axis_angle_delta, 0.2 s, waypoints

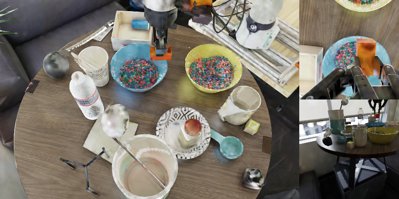R 579 -36 156, -2 -1 -100, 65 76 -2, 28. Camera 892 263 679, -32 -34 -89, -73 68 0

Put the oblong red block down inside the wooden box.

position: -2.9 -7.1 -1.4; rotation: -0.04 -0.36 -0.93 2.7; gripper: 0.0
